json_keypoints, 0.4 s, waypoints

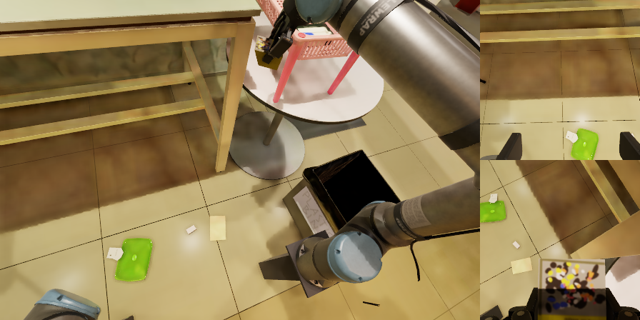R 543 -326 1024, 18 24 -95, 88 -48 4, 57. L 371 439 1053, 48 0 -88, -2 -100 -1, 88. Camera 86 -14 1394, 40 -29 -87, -34 -93 15
{"right": {"points": [521.4, -355.0, 1138.3, 509.7, -307.3, 1022.3, 576.9, -344.2, 1025.7]}, "left": {"points": [312.9, 438.9, 1158.6, 369.6, 385.1, 1052.9, 371.4, 492.6, 1053.8]}}

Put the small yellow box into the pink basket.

{"right": {"points": [563.4, -441.7, 1264.9, 567.8, -402.5, 1149.4, 606.8, -423.9, 1152.2]}, "left": {"points": [312.9, 438.9, 1158.6, 369.6, 385.1, 1052.9, 371.4, 492.7, 1053.8]}}
